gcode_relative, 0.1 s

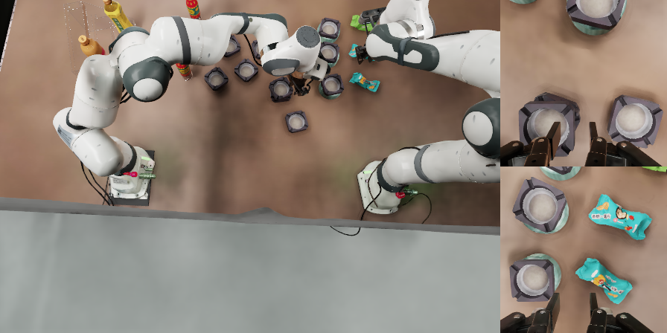R 432 -400 182, 0 0 -100, 25 -97 0, 36. L 319 -134 132, 3 -4 -100, -86 -51 0, 35. Camera -202 12 1210, 18 1 -98, 6 -100 0

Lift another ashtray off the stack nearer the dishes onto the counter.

T1 G91 G1 X0.0 Y0.0 Z0.0 A0.0 B0.0 C0.0 S34.9
T2 G91 G1 X0.0 Y0.0 Z0.0 A0.2 B0.0 C-0.1 S35.4
